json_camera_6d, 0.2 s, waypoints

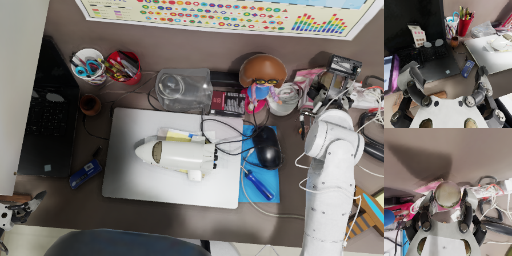R 353 -116 957, 24 -63 74, 96 28 -7, 69. L -404 122 875, 32 -82 47, 94 33 -6, 120. Camera 1029, 0 -24 -97
{"right": {"position": [0.353, -0.116, 0.957], "rotation": [0.169, -0.726, -0.667, 0.956, 0.285, -0.069], "gripper": 0.069}, "left": {"position": [-0.404, 0.122, 0.875], "rotation": [0.104, -0.462, -0.881, 0.943, 0.328, -0.060], "gripper": 0.120}}

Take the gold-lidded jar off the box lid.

{"right": {"position": [0.353, -0.116, 0.956], "rotation": [0.169, -0.728, -0.664, 0.956, 0.285, -0.070], "gripper": 0.060}, "left": {"position": [-0.404, 0.122, 0.875], "rotation": [0.104, -0.462, -0.881, 0.943, 0.328, -0.060], "gripper": 0.120}}
